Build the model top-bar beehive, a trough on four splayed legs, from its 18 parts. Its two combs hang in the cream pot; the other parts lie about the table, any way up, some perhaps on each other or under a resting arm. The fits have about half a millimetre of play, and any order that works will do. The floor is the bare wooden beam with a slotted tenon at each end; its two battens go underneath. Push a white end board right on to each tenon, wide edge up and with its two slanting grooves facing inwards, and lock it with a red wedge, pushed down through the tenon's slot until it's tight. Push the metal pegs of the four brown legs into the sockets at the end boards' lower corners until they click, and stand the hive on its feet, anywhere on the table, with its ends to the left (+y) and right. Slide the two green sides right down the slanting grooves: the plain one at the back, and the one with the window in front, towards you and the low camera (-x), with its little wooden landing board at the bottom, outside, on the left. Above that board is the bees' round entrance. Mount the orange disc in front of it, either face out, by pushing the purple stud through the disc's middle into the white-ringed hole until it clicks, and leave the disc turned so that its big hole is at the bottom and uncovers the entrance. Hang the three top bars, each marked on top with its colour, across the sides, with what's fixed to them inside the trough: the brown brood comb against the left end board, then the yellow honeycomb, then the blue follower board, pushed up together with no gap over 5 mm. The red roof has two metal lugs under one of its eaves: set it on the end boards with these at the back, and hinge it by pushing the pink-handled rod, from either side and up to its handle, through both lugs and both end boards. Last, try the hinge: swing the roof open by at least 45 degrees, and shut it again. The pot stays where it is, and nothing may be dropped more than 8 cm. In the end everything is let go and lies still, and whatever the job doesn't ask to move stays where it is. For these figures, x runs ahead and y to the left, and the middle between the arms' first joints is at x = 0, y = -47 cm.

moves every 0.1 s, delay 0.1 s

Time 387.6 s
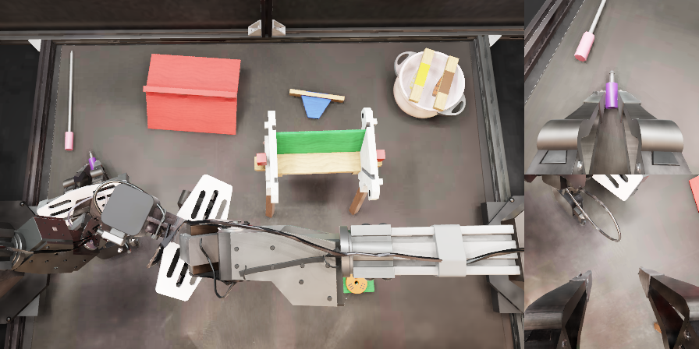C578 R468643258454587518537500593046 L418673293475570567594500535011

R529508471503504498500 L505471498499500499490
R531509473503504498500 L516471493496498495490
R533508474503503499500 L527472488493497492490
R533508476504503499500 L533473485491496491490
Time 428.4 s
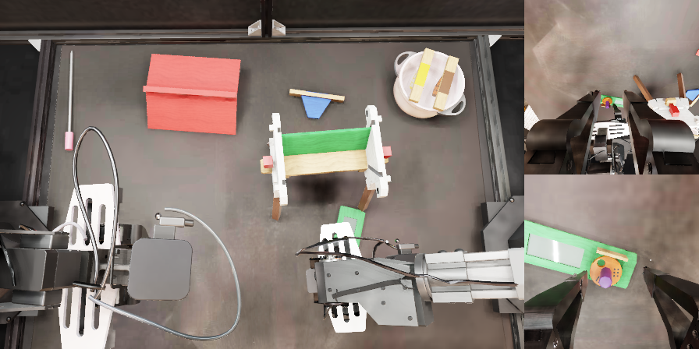C578 R532668245526597500509498400042 L466618249530595501498500600021

R500500501500500501460
R500500500500500500477
R501500500500500500489
R501500500500500500489
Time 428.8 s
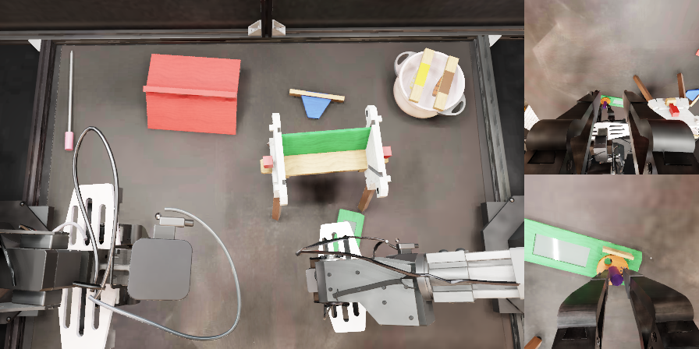C578 R531668246525597500509498400012 L466618249530595501498500600021

R502501500500500500489
R501501500
R502500500
hold
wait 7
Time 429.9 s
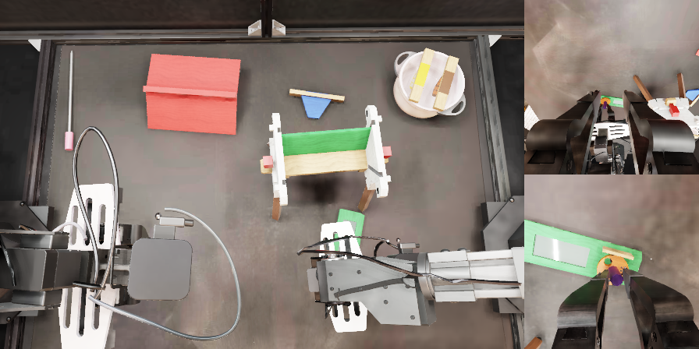C578 R532668246525597500509498400012 L466618249530595501498500600021

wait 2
R500501499500500500540
R500500499500500500540
R500500499500500500535
R501500500500500499516
R501501500500500499505
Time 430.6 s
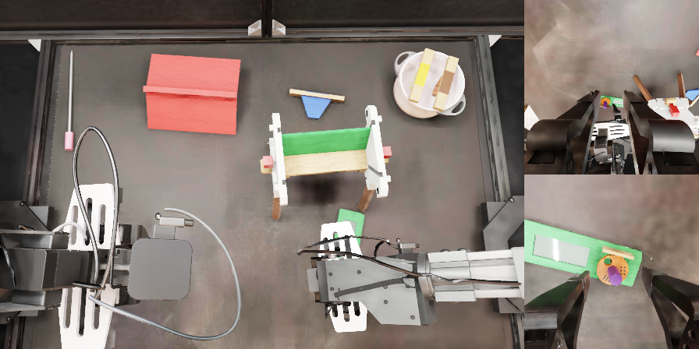C578 R531668246525597500509498400054 L466618249530595501498500600021

hold
hold
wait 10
R495483500
R491467500
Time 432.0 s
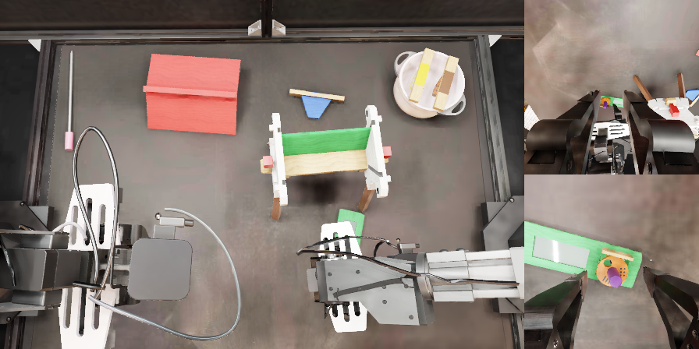C578 R532667246526597500509498400055 L466618249530595501498500600021

R491464500498492502500
R493466500496485504500
R496476500495481505500
R497483500496480505500
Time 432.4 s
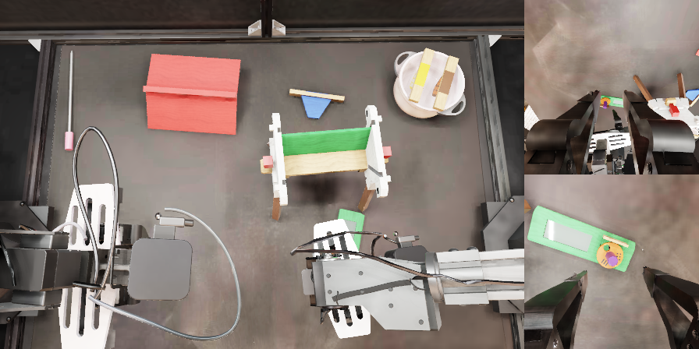C578 R529657245525597500524494403055 L466618249530595501498500600021

R499487500496479505500
R500489500496479505500
R501490500496479505500
R502491501496479504500
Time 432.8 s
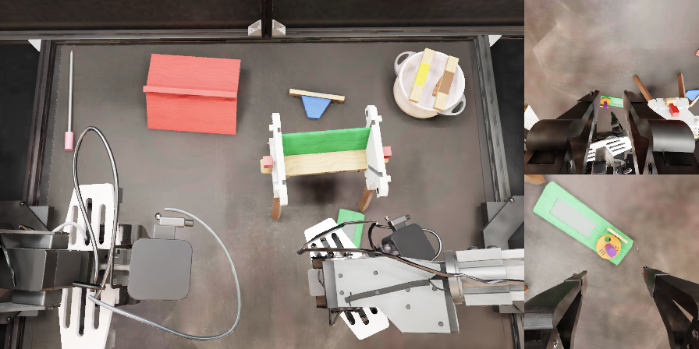C578 R528654245520598500548490413055 L466618249530595501498500600021

R502491500497478504500
R502491500497478504500
R502491500497479504500
R503492500497479504500
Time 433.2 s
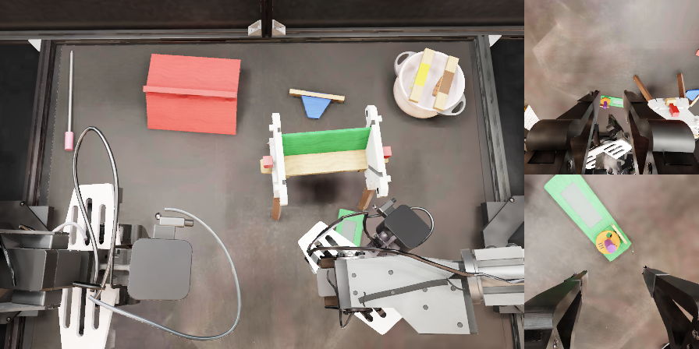C578 R528652245516599500568489427055 L466618249530595501498500600021

R503492500497479504500
R503492500498478504500
R503492500498478504500
R502492500498478504500
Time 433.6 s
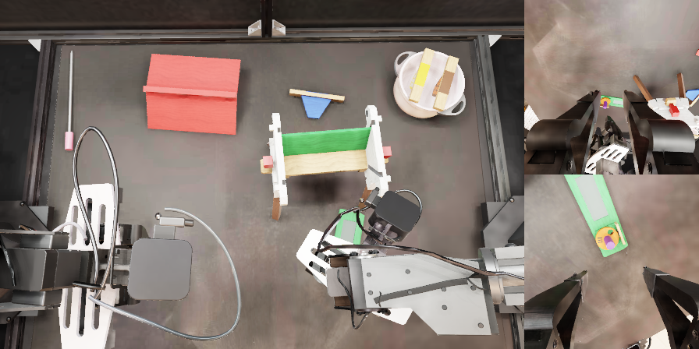C578 R528649245512599499585489449055 L466618249530595501498500600021

R502492500498478504500
R503492499499478504500
R502492500499479504500
R503493500499479504500
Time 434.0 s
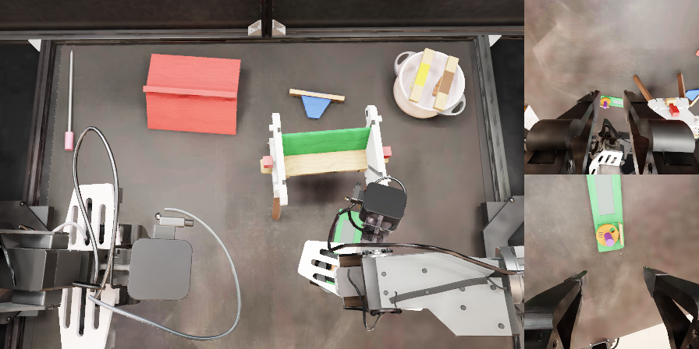C578 R529646245508600499597492477055 L466618249530595501498500600021

R502494500500478504500
R502493500500478504500
R502497500500478504500
R501499499500478504500
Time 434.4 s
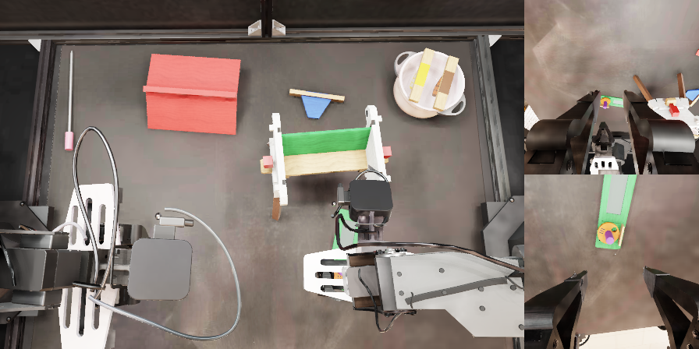C578 R529645245505600499600495500055 L466618249530595501498500600021

R501509499500478504500
R500516499500478504500
R500523499501484504500
R501525499501492502500
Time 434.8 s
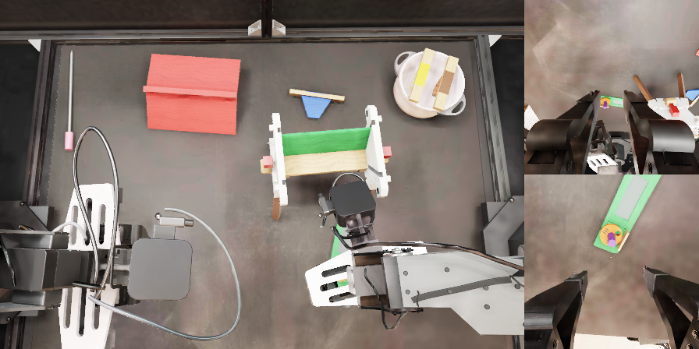C578 R529649244500600499596500528055 L466618249530595501498500600021

R501524499501496501500
R502521499500497500500
R502515500
R502513499
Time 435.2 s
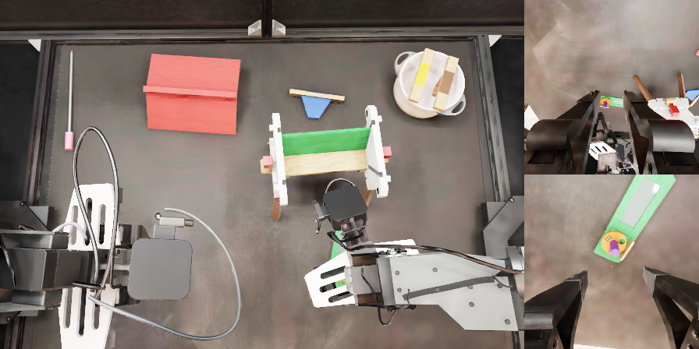C578 R529655244499600499595501531055 L466618249530595501498500600021

R502513500
R502512500
R503512501
R502511500
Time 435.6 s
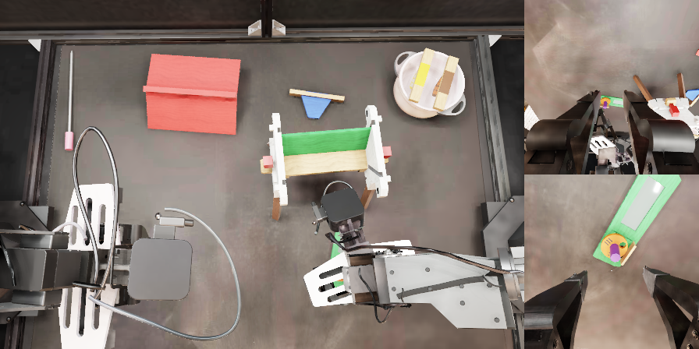C578 R529658244499600499595501531055 L466618249530595501498500600021

R502511500
R503509501
R502506500
R502504500
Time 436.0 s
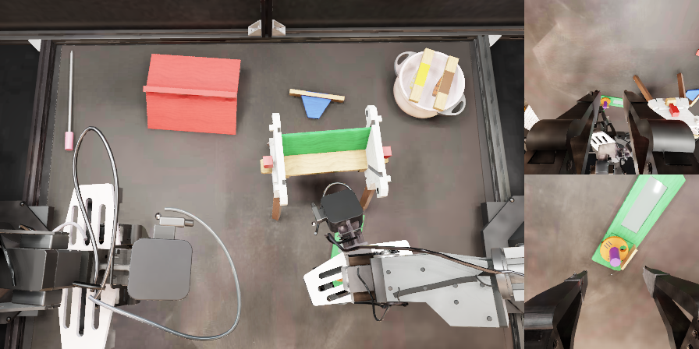C578 R530661244499600499595501531055 L466618249530595501498500600021

R502503500
R501503501
R502503500
R501502500
hold
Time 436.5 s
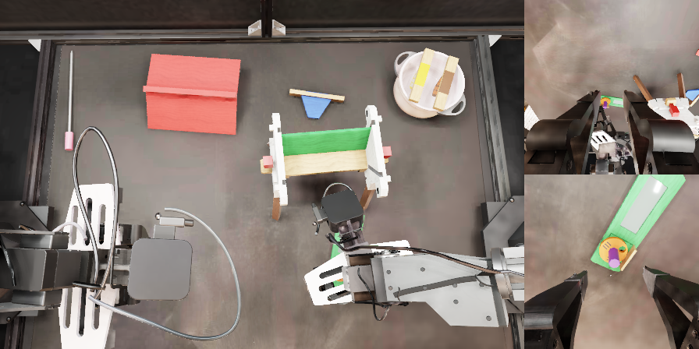C578 R530661244499600499595501531055 L466618249530595501498500600021

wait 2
R500501500501492500500
R500502500501485500500
R500503499500482500500
R501503498500481500500
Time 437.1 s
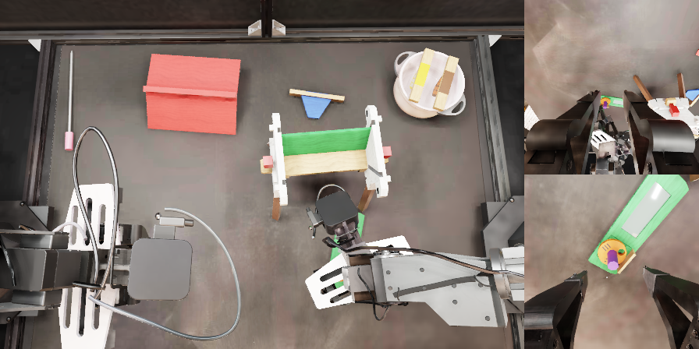C578 R530662244499600500589500545055 L466618249530595501498500600021

R500502500500481500500
R500502499500481499500
R500502499500481500500
R500503499500481500500
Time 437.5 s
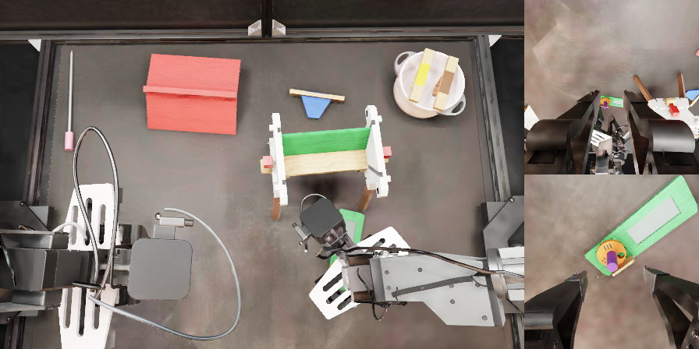C578 R531663244500600500575500566055 L466618249530595501498500600021

R499502499500481500500
R500502499500481500500
R500502499500482500500
R499502499500482500500
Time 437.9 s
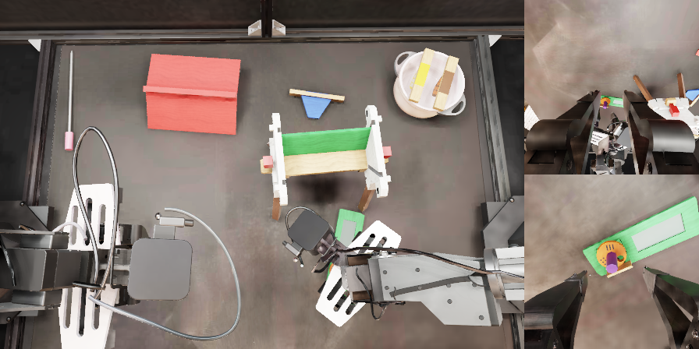C578 R531664244500600500557500582055 L466618249530595501498500600021

R498503498500481500500
R499502499500481500500
R500502498500481500500
R499502499500481500500
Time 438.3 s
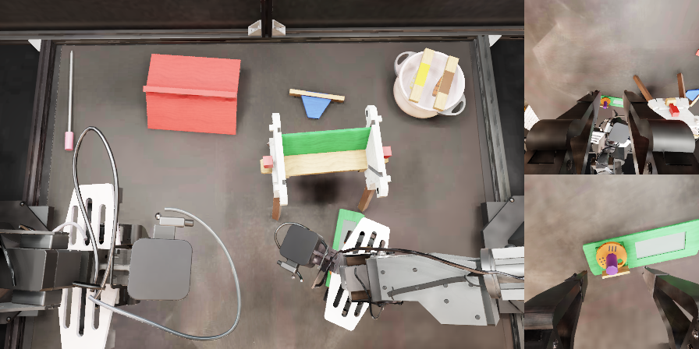C578 R531665244500600500535500594055 L466618249530595501498500600021

R500503499500481500500
R499502498500481500500
R499502498500481500500
R499502498500481500500
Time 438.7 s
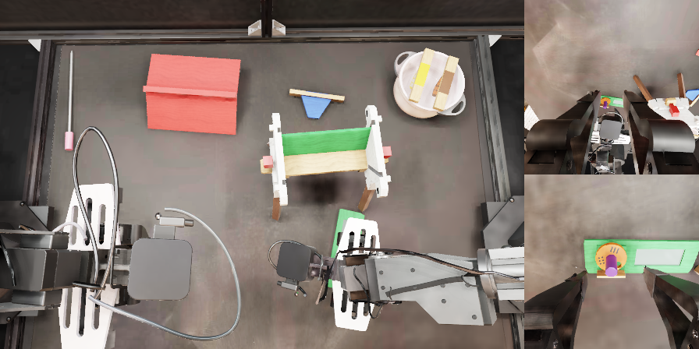C578 R532666244501600501510499599055 L466618249530595501498500600021

R499502498500481500500
R499502497500481500500
R500502498500481500500
R499502498499481500500
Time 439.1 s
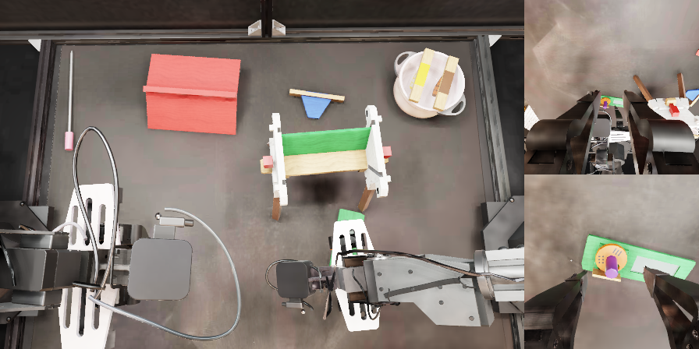C578 R532667245501600501488499599055 L466618249530595501498500600021

R499503498499484500500
R500503498499487500500
R499502498499488500500
R500502499500488500500
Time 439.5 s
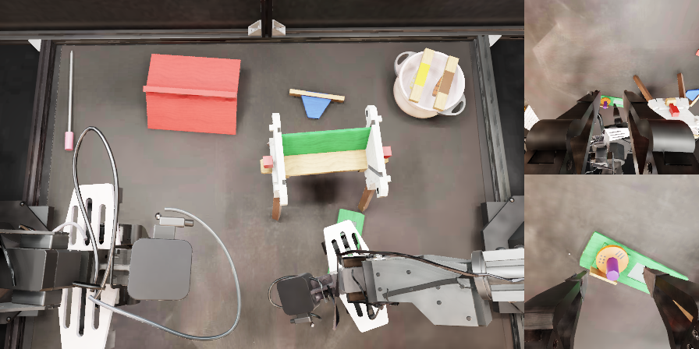C578 R532668245500600501465499594055 L466618249530595501498500600021

R500503499500493500500
R499504498
R500505498
R500505498
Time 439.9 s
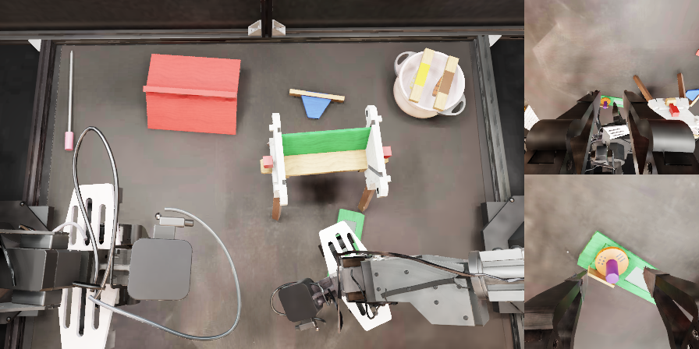C578 R532669245500600502460499591055 L466618249530595501498500600021

R500505498
R500505498
R500506498
R500508499
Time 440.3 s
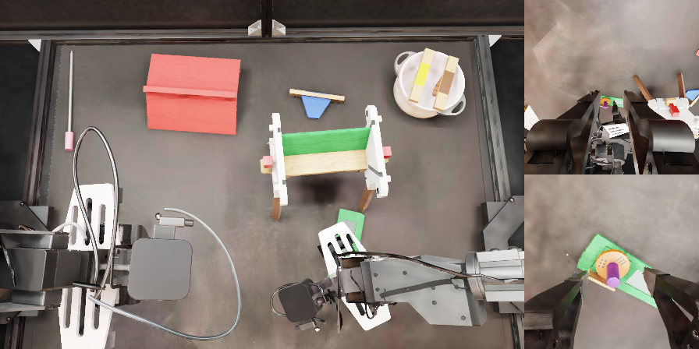C578 R532670245500600502459498591055 L466618249530595501498500600021

R500509498
R501511499
R500510498
R500509498
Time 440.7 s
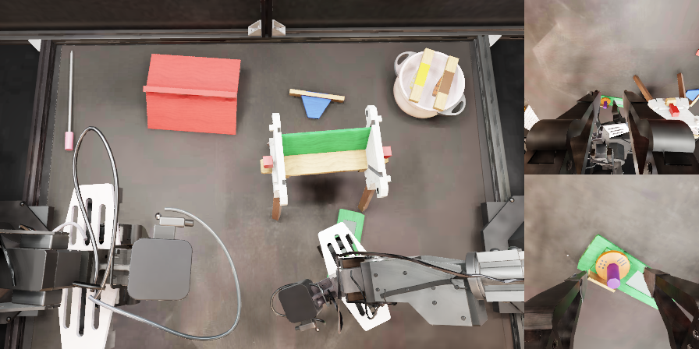C578 R531670244499600501459498591055 L466618249530595501498500600021

R500509499
R502510499
R501509499
R501509499
R501509498
R502510498
R501509499
R502510499
R502510499
R501509499
R501509499
R501509499
R501509499
R501509499
R501510499
R501503499
R501497499500500500500
R501494499
R501491500
R501490498499508500492
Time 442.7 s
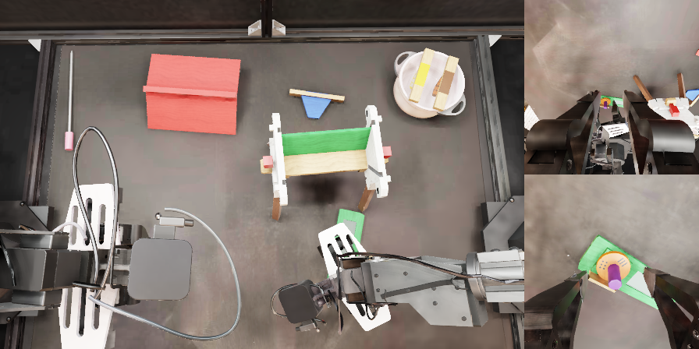C578 R532670245501600502458499591055 L466618249530595501498500600021

R500490498498517500492
R498491497498518501495
R496492499499516502500
R494493499499514503500
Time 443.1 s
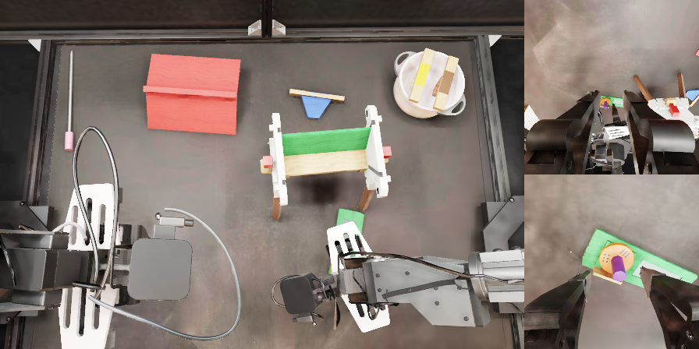C578 R534669244503600501475500597048 L466618249530595501498500600021

R494494498499514503500
R494494499499509503500
R494494499500505503500
R495494500500503502500
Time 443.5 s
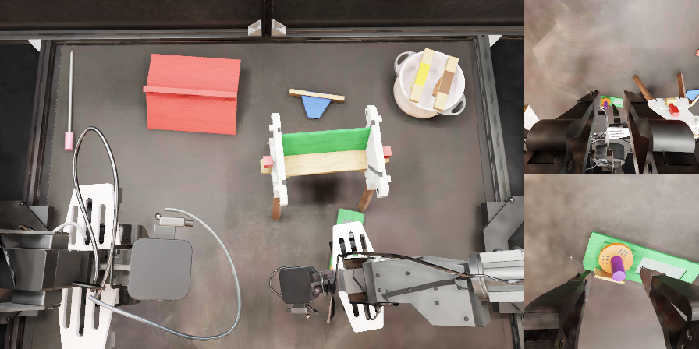C578 R533669244503600501485499599048 L466618249530595501498500600021

R495494499
R495493499499501503500
R494494499499501503500
R495494499
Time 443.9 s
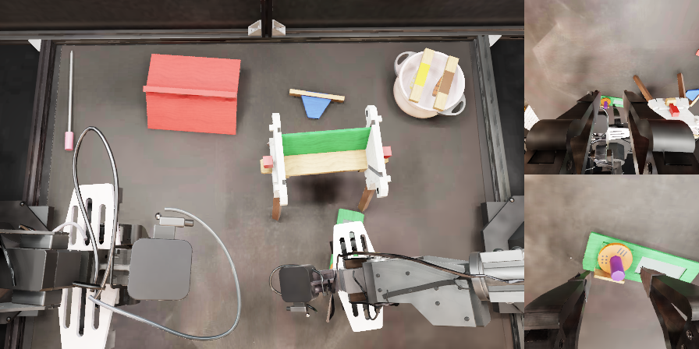C578 R533669244502600501486499599048 L466618249530595501498500600021

R497497499
R498498500
R498498500
hold
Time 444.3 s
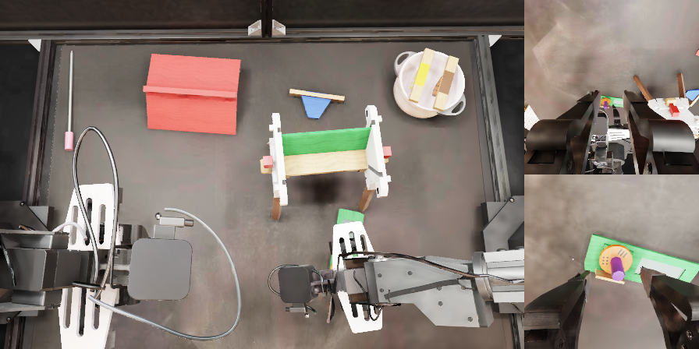C578 R532668244501600501487499599048 L466618249530595501498500600021

hold
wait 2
R500504500500498500500
R499507501500496499500
R499506502500496500500
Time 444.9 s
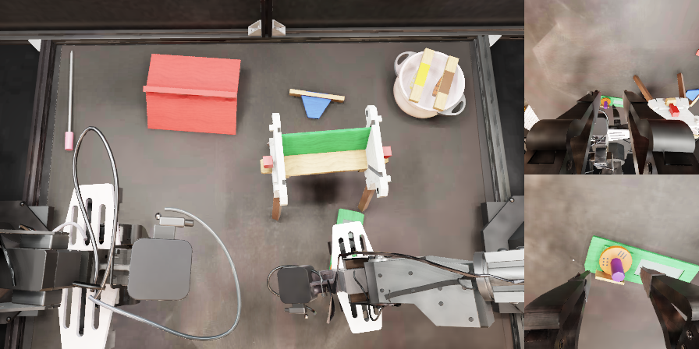C578 R532668244499600500485500599048 L466618249530595501498500600021

R500509502
R502512502
R503511501
R504510501
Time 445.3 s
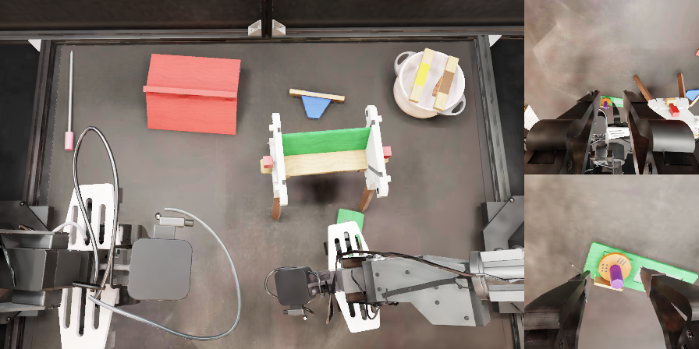C578 R530669244498600500483499599048 L466618249530595501498500600021

R505510501
R506511501500500497500
R506510501500500497500
R507509501500500497500
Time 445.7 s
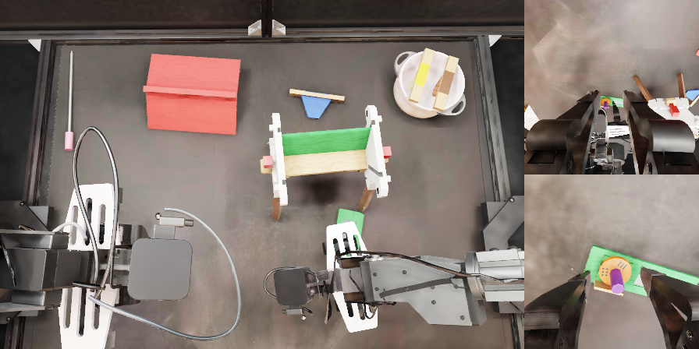C578 R530670244498600500483500599048 L466618249530595501498500600021

R506508501
R507508502500499497500
R507508502500499497500
R505505501
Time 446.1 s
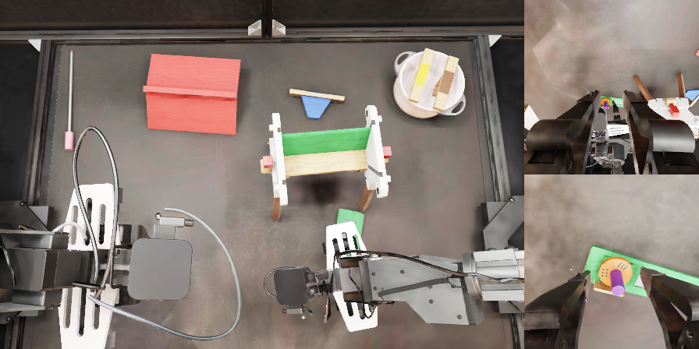C578 R531671244499600500483500598048 L466618249530595501498500600021

R503503500
R502502500
hold
hold
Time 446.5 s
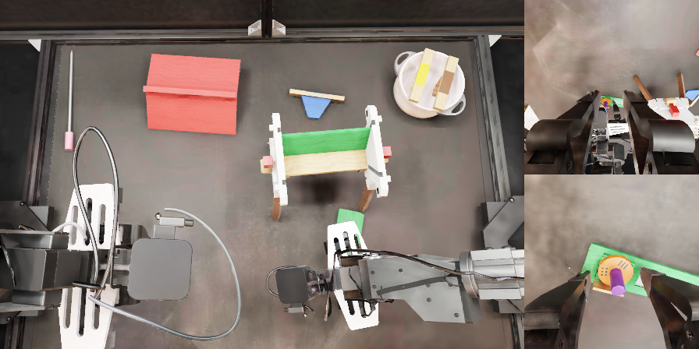C578 R532672244500600500482500598048 L466618249530595501498500600021

hold
hold
hold
hold
hold
hold
R500501500
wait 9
R501500500500500500460
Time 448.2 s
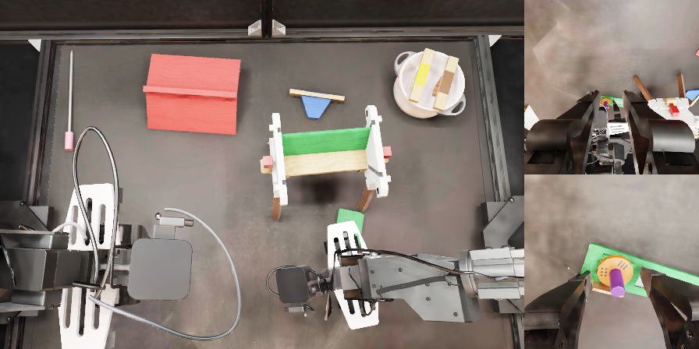C578 R532672244500600500482500598048 L466618249530595501498500600021

R500499500500500500460
R500499499500500500465
R500500499500500500466
R500499499500500500466
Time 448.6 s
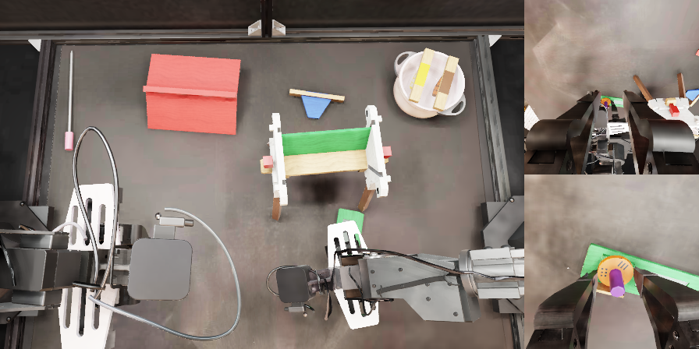C578 R532672244500600500482500598034 L466618249530595501498500600021

R500499500500501500466
hold
hold
hold
hold
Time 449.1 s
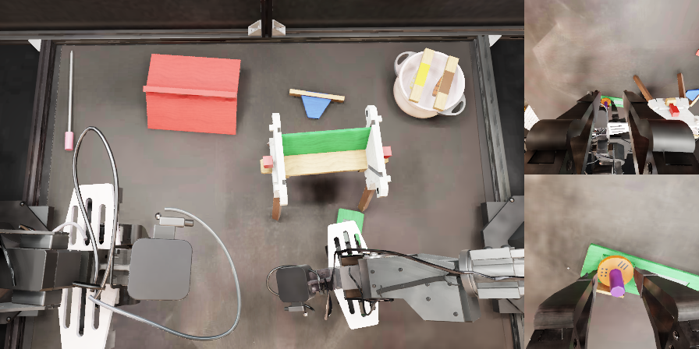C578 R532672244500600500483500599034 L466618249530595501498500600021

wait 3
R500501500
R499502501
R500502500500506500490
R499501500500513500490
R500502499500518500490
R500502500500520500490
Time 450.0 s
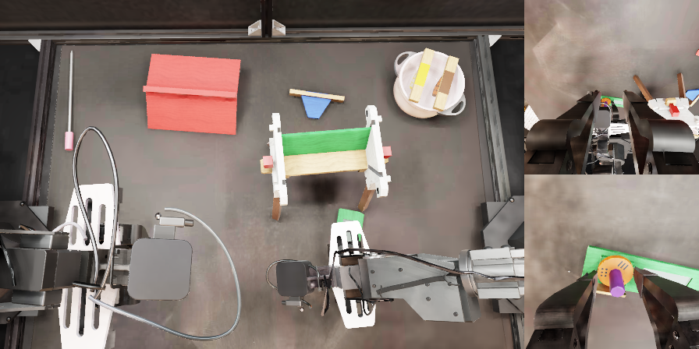C578 R532672244500600500497500600034 L466618249530595501498500600021

R500502500500513500490
R500501500500505500490
hold
hold
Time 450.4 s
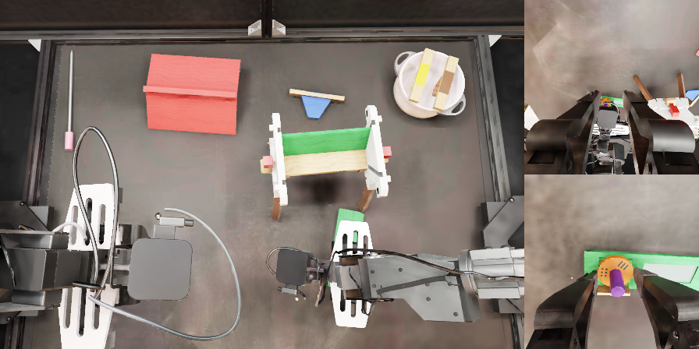C578 R531672244500600500509500600034 L466618249530595501498500600021

hold
R500501500500509500490
R501501500500517500490
R500501500500521500490
R501501500500522499490
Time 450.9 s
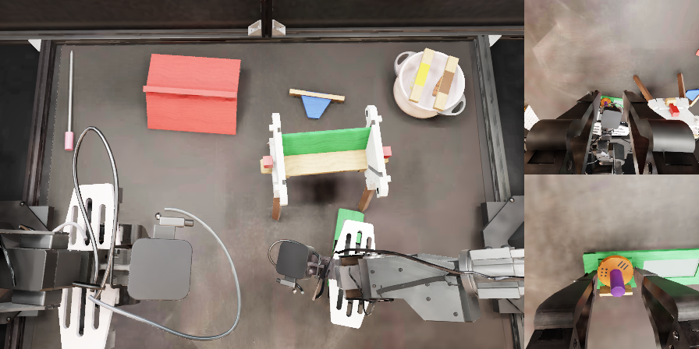C578 R531672244500600500526500597034 L466618249530595501498500600021

R501501500500523500490
R500501500500522500490
R500501501500513500490
R500501500500505500490
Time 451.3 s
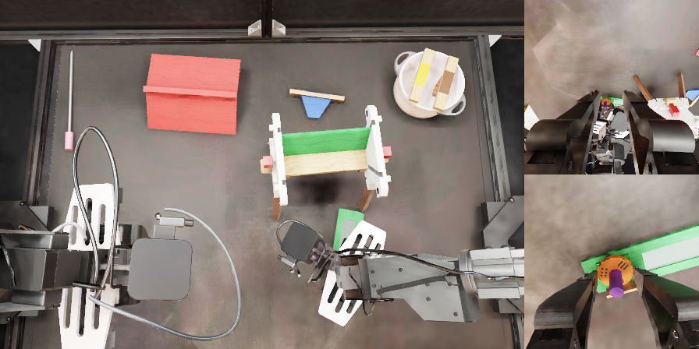C578 R531672244500600500550500587034 L466618249530595501498500600021

hold
hold
hold
hold
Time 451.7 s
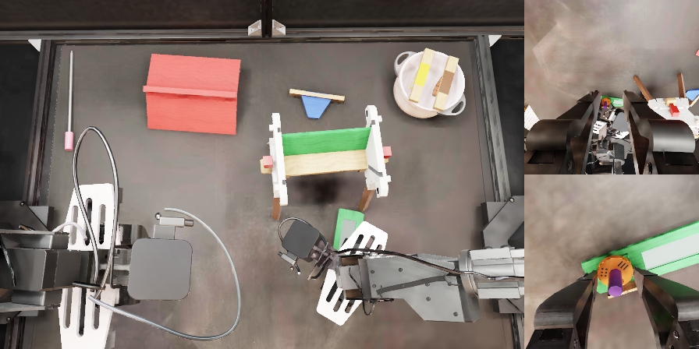C578 R531672244500600500551500586034 L466618249530595501498500600021

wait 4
R501500501500500499514
R501500500500500499513
R501501500500500499512
hold
hold
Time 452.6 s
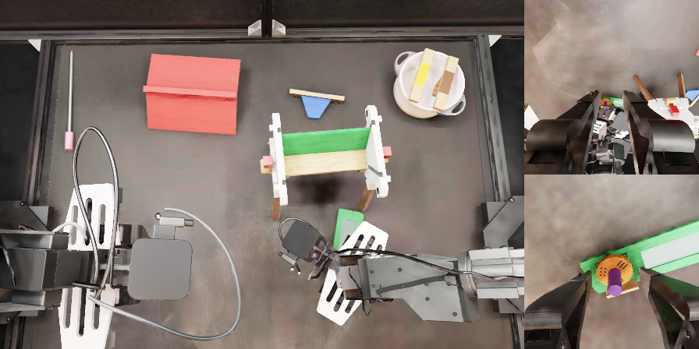C578 R531673244501600500551500586046 L466618249530595501498500600021

hold
hold
R498499500
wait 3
R498499500
hold
R498499501
hold
hold
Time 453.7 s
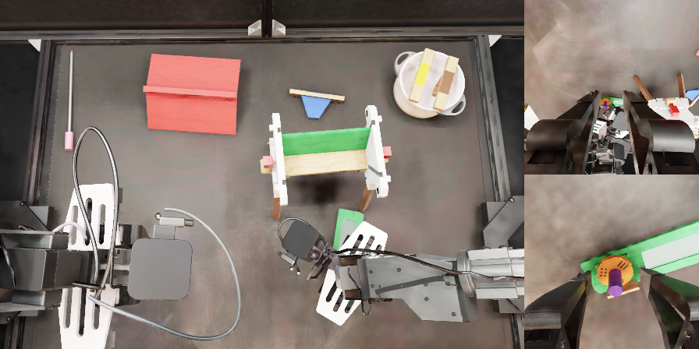C578 R531673244501600500551500586047 L466618249530595501498500600021

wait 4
R500493500
R501486500
R499480500
R498477499
R498477499
